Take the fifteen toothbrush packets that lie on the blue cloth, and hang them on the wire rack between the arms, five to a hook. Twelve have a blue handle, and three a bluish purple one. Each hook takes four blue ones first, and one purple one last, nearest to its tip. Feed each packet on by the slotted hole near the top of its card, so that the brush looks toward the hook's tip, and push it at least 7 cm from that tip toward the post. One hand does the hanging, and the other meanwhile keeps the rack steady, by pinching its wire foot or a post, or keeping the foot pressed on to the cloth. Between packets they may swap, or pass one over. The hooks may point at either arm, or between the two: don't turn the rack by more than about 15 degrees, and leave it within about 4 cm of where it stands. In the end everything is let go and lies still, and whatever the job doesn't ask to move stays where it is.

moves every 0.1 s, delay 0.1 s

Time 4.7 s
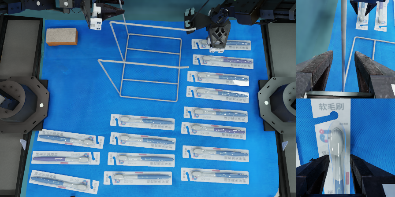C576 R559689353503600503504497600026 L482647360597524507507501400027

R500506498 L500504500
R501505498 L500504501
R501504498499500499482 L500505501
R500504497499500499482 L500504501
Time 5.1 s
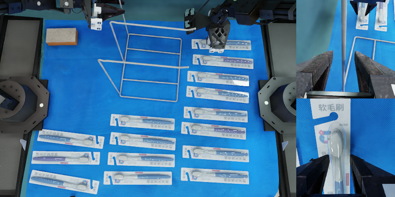C576 R560690353504600503504497600018 L482647360597525507507501400027

R500503498499500499490 L500502501
R500503498499500499491
R500503498499500499491
R500502499
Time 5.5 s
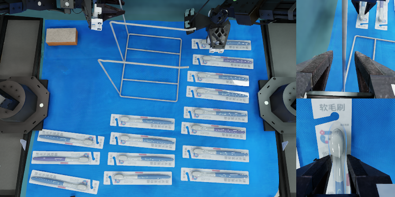C576 R560690352504600503504497600018 L482648360597525507507501400027

R500503499
R500503499
R500503499
R500503498
R500502499
R500503498
R500502499
R500502499
R500503498
R500503499
R499495498
R499487498 L500500499
R493467498505501504490 L500500499500500500492
R485448501511502509490 L499499499500500500492
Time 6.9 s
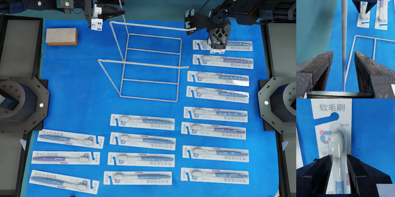C576 R560687351505600501505498600018 L482648360597525506506501400024

R476442500519502518490 L500500500500500500492
R472446498524503523490
R472453495525503528490 L500500500500500500494
R473455492524502530490 L499500499
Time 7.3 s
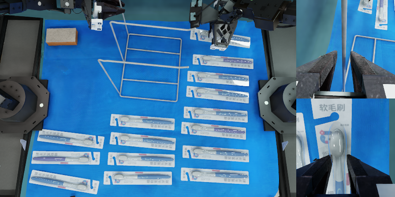C576 R552670351482595527513476596018 L482648360597525506506501400015

R476456491521501532490 L500500499500500500495
R478457490519500533490
R481459491515498535490
R483461490513495536490
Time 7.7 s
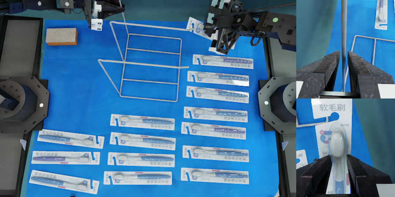C576 R545656348449572547529463588018 L482648360597525506506501400009

R486464492508492536490
R489468492504490536490
R493469492498487534490 L500500500500499500491
R495467491495484532490 L500500499500500500491
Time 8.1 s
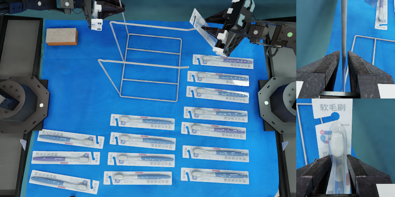C576 R540645345420540544536474590018 L482648360597525507506502400002

R499464489493481529490
R500460488491480528490
R504464490491481523490
R505467492492483519490
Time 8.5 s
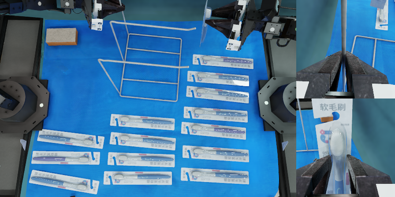C576 R540632341403513522521495598017 L483648360597525507507502400002

R504473497495488513490
R503479499497492509490
R501487501499496505490
R500491502500498503490
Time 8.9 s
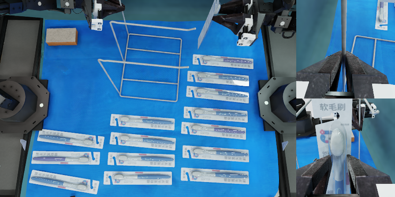C576 R542626339401503510510502599017 L483648360597525507506502400002

R499494504
R499495505
R499494505
R499494504
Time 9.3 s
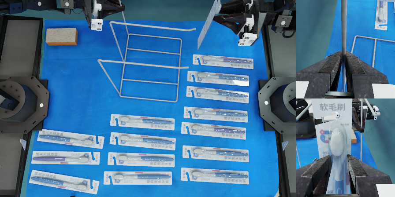C576 R542626340400502509510502600017 L482648360597525507506501400002

R499496503
R500497502
R500498501
hold
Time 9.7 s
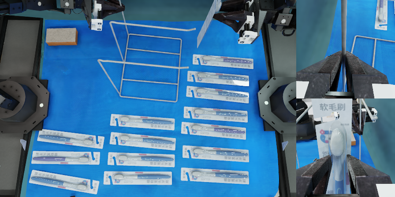C576 R542625340400501510510502600017 L482648360597525506506501400002

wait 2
R501502506
R503504511
R508511526
R512516537
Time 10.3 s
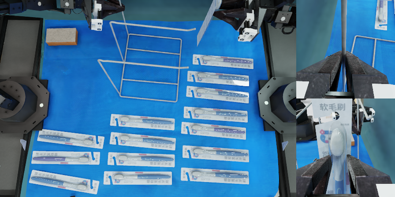C576 R542626344400501510510504599017 L482648360597525506506501400002

R501513536
R487508530
R475502514
R471498504
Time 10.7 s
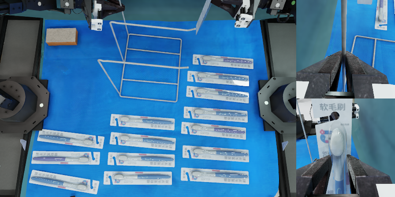C576 R540629357401501511511504599017 L482648360597525506506501400002

R477497498
R484498496
R492498498
R496499498
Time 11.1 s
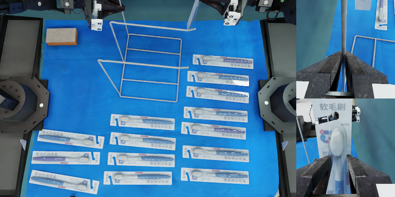C576 R534629356401501510510504599017 L482648360597525506506501400002

R498499498
R498499497
R498500497
R498500497
R499500498
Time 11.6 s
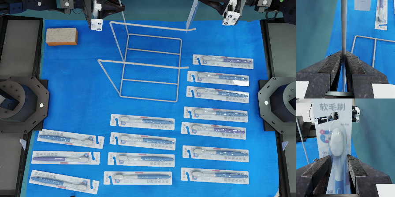C576 R534629356401501510510503599017 L482648360597525506506501400002

R499499498
hold
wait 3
R497502498
R493504497
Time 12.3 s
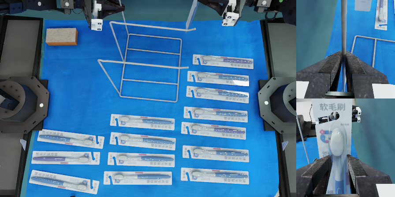C576 R533629356401501510510502599017 L482648360597525506506501400002

R492505497
R491506499
R493506501
R494505501
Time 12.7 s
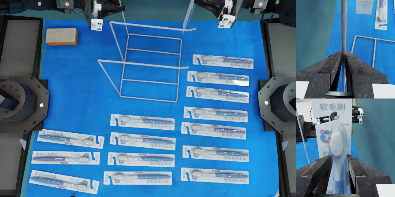C576 R531630355400501510510502600017 L482648360597525506506501400002

R496503502
R498502502
R499502502
R499502502
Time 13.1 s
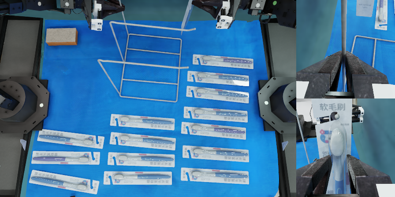C576 R530630355400501510510502599017 L482648360597525506506501400002

R499502502
R499501502
R500501502
hold
hold
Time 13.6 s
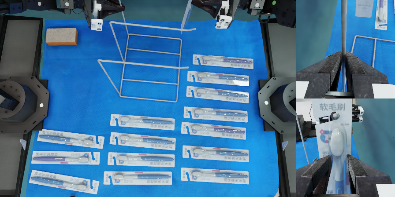C576 R529631355400501510510503599017 L482648360597525506506501400002

R500501501
R499502500
R497504500
R496504500
R492505500
R489506500
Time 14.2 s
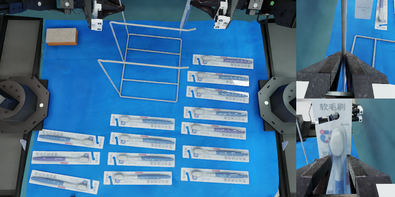C576 R528632355401501510510502599017 L482648360597525506506501400002

R487505500
R487502500
R481501501
R474500502
